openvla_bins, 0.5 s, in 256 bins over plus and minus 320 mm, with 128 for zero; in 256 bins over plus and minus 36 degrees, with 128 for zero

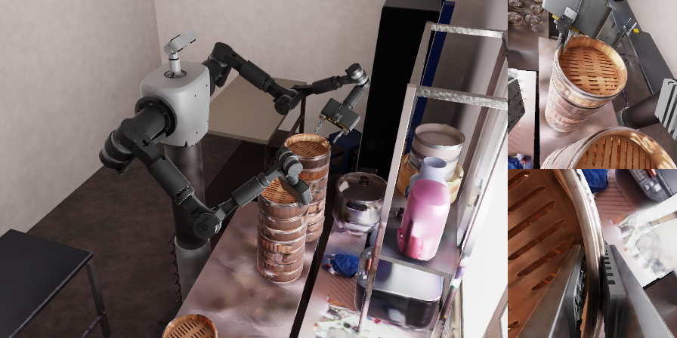R 182 136 1754, 27 66 70, 58 46 -67, 9. L 295 -141 1825, -59 78 -19, -80 -56 20, 80. Camera 1540, 0 -83 -56

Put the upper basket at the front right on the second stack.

128 129 130 128 128 127 0 128 128 128 128 128 128 255
